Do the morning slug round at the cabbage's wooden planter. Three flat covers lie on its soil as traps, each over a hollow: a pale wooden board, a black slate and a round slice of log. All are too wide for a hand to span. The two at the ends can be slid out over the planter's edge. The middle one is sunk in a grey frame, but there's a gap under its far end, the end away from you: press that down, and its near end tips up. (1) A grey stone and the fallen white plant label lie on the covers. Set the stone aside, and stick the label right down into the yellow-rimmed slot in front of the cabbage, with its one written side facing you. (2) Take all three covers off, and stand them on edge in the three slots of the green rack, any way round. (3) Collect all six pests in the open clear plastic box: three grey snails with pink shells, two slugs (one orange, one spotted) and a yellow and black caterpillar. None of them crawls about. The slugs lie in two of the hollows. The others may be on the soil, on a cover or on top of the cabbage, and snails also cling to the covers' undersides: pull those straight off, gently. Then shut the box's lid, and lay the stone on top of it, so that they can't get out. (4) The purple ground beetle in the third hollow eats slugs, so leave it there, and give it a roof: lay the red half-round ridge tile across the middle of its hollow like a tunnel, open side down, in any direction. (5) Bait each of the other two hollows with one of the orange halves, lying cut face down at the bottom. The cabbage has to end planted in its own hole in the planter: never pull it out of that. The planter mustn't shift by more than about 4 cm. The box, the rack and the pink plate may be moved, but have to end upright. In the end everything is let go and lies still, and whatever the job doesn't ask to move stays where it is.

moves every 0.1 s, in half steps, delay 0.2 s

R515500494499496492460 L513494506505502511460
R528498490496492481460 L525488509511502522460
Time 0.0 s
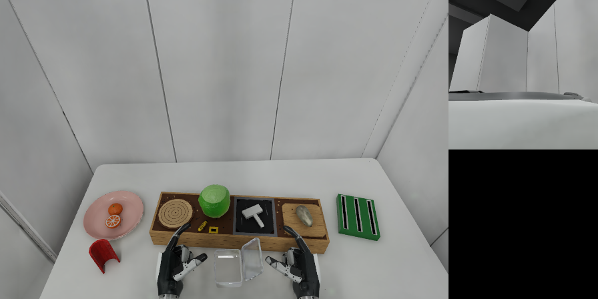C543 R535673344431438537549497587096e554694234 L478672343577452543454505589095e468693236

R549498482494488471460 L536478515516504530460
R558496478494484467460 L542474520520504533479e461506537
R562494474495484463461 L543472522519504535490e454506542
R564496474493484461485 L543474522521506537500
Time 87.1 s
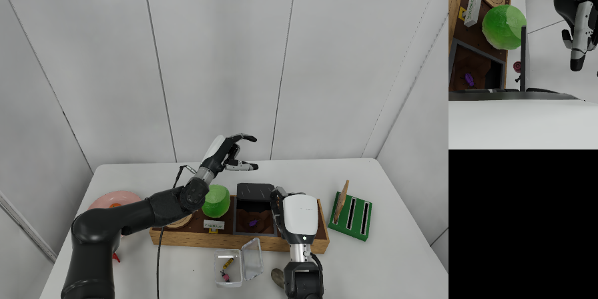C543 R532653367444546569503418557006e553693264 L519635393596525510500463593067e434623321

R545456436511480520499 L473442490501496462500e480542485
R556456447515480524499 L471440488499496460500e482554481
R561460464515484526499 L472448486498496457500
R565474495512488530499 L475458478501496460500
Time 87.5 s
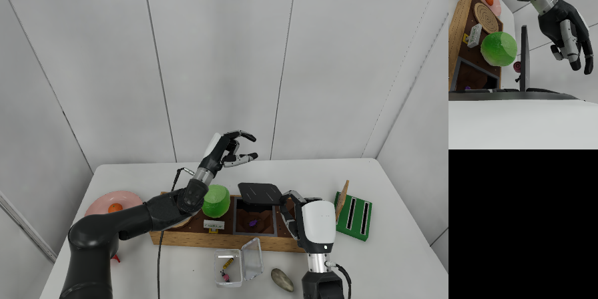C543 R537644357429531563509415552006e559694260 L518625390599505509493463592038e432627320

R563480515512490532499 L478460469505496460500
R555494540510494532499 L489476448511496463500e512590471
R547504557508498531499 L497496435513494465500e526612461
R528508546503498521499 L498520455502494474500
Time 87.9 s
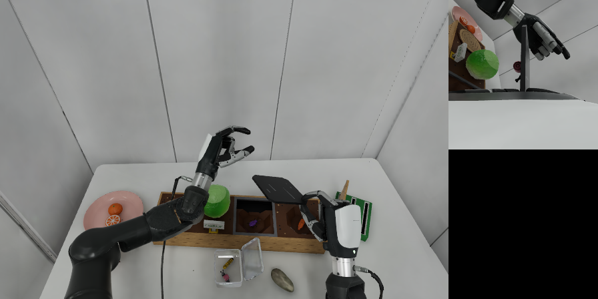C543 R548638355419506558525414545006e567694259 L515615384597478510482461590038e431637317

R520510549501500520499 L517554476486494482500
R516510557505500523499 L533560482480492483500e557584465
R516512561505500525499 L541556481478492483500e570588459
R513514554503500521499 L548566488472494482500
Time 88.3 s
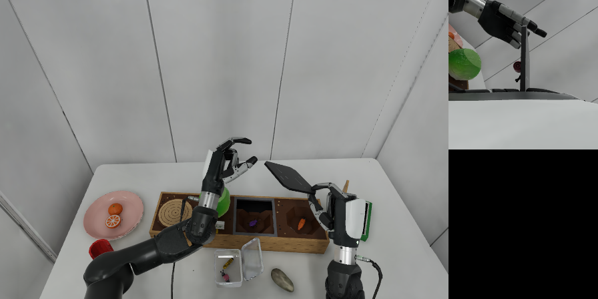C543 R555638364419490558539418542006e567693265 L516617376592463513473463589038e436652312

R512510548504500519499 L551572499468494485500
R507506539502498514499 L544560502471496490500
R501504522501498506499e514494518 L542552502473496490500e570550461
R497500508e521498507 L536548503477494491500e570550457
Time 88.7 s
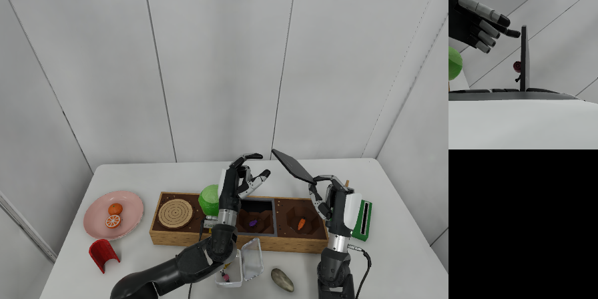C543 R559641374422478559551424539006e564692271 L525628373588457522467480592038e448665306

R496500501 L534550503477496491500
R498502502 L532546500479498493500
L518528502486496496500
L509522505490496499500e529514482
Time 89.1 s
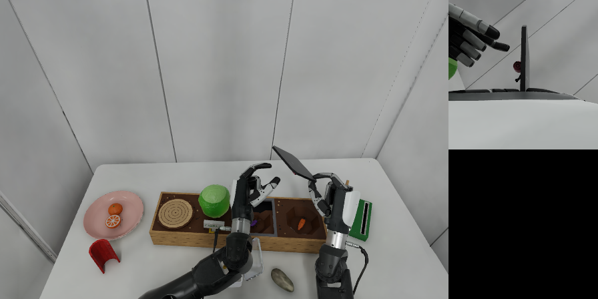C543 R559641376422475558553424539006e566691273 L532635373585456529465495593038e459671300

L509520507490496499500e527514481
Re518498500 L509524507490496499500
Re520498501 L512522504490498499500
L510520503492498499500
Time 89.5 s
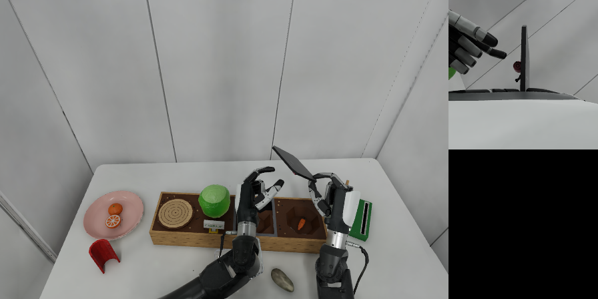C543 R559641376422475558553425539006e566691273 L534638373583455533463501593038e464674297

L507520505492496499500
L505520507492496499500
L503516506494498499500
L499510506e509506491
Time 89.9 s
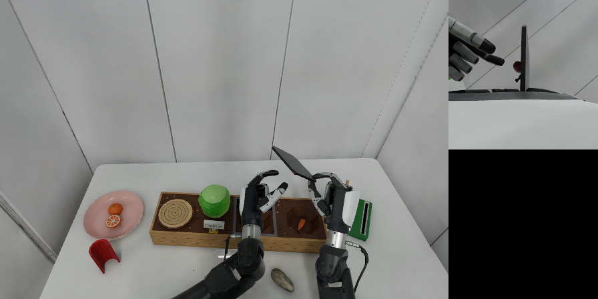C543 R559641376422476558552424539006e569691273 L537641373583456535463505593038e467674296

L495508505e507504493
L495508505
L497508506
L497506506
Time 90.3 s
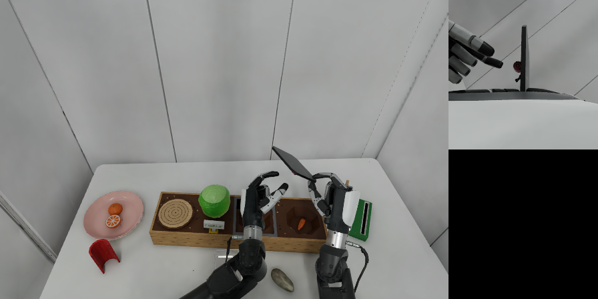C543 R559641376422476558552424539006e569691273 L537642373582455536463507593038e468675295

L497504506
L497504506
L497504506
L497504506
L497504506
L497504506
L497504506
L495504505
L495504503
L498502502
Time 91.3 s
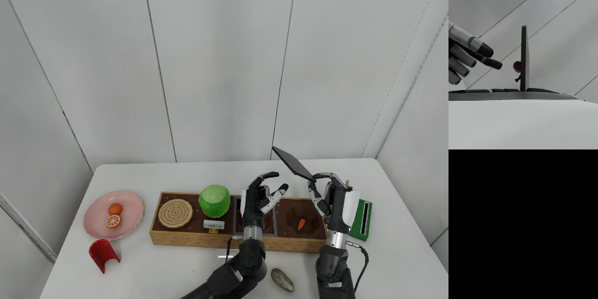C543 R559641376422476558552424539006e569691273 L537642373582456536463507593038e469675294

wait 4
L514494504
L529486508
L543476512498500502500
L551468511
L545470508
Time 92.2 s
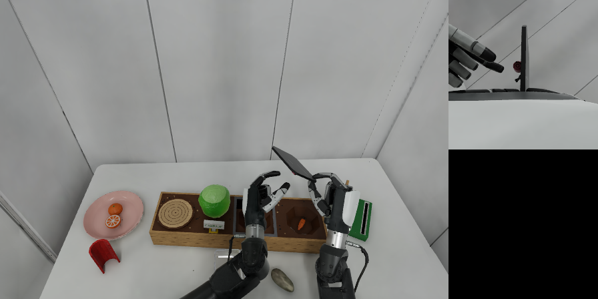C543 R559641376422476558552424539006e569691273 L539642375582457538462508592038e471674295

L537476509
L522486505500502498495
L510492501500502498495
L502496500500500498491
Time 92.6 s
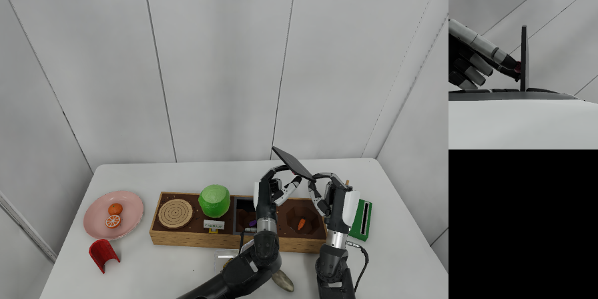C543 R559641376422476558552424539006e569691273 L546638376583458537462508592037e477670298

L502498500500500500491
L502498500500500500491
L502496500500500498491
L500498500500500498491
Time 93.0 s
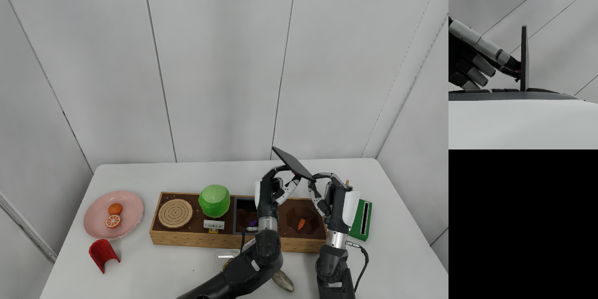C543 R559641376422476558552424539006e569691273 L547638377583458537462508592024e478669298

L500498500500500500493
L500498500500500500495
L500498500500500498495
L500498500500500498495
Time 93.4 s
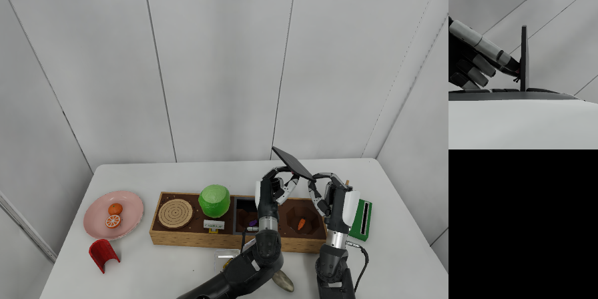C543 R559641376422476558552424539006e569691273 L547638377583458537462508592014e478669298

L500498500500500500495
L496502497500500500505
L493506495
L485514492
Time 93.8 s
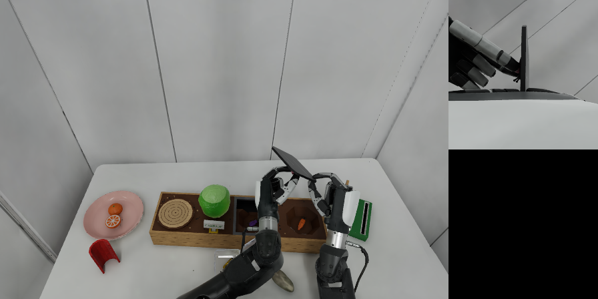C543 R559641376422476558552424539006e569691273 L547638377583458537462508592014e478670298

L479520491
L479520493
L479516493
L483510494
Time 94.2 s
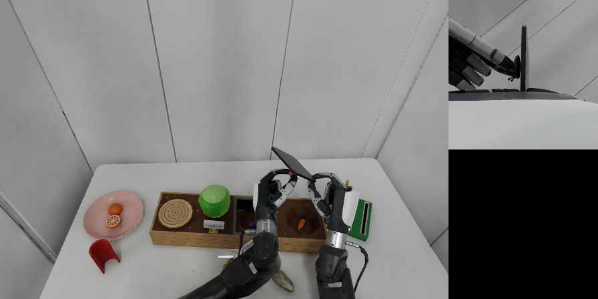C543 R558641376422476558552424539006e569691273 L545640375582457537463509592014e476671297

L483510494
L485510494
L485510492
L485510492
